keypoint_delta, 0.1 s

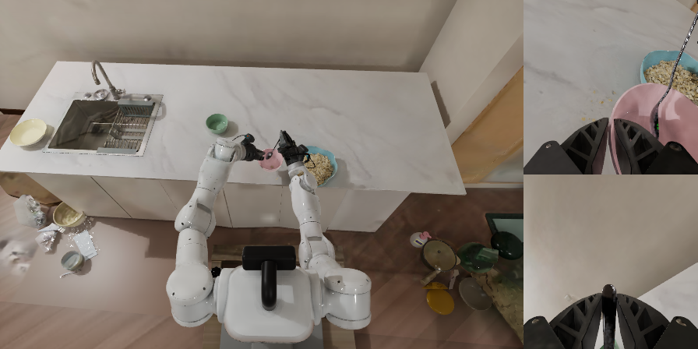R 80 1020 831, -32 -27 91, 65 63 42, 11. L -14 1124 793, 61 66 44, 74 -26 -63, 5. Camera 1239, -1 86 52, 100 1 0

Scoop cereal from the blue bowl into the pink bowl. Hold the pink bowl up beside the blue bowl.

R502508497510498502495484493 L500500500496501503503499497
